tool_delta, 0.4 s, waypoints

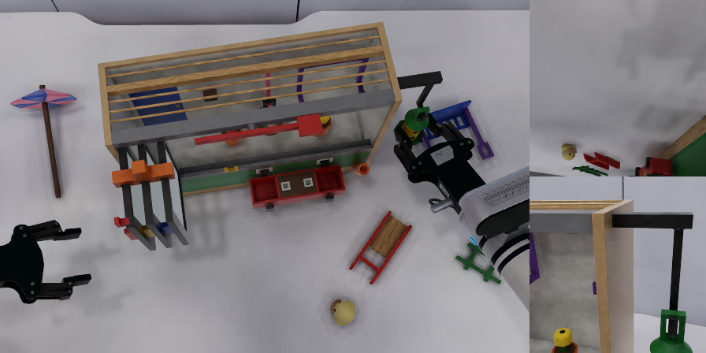R 200 741 292, -39 34 85, 91 0 42, 37. L -238 726 122, 84 50 22, -31 10 95, 54. Camera 868, 0 96 30, 100 0 0

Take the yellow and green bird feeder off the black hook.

R500498500500500500475 L500500500500500500501
